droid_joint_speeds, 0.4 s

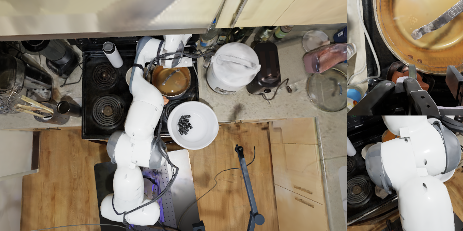R joints -20 42 -9 -66 4 110 -20, 682 -333 221, 1 -4 -100, 14 99 -4, 40. Camera 261 -240 1250, 12 -2 -99, -19 -98 0

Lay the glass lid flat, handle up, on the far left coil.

[0.09, -0.08, -0.11, -0.13, 0.08, -0.01, 0.67, 0.55]
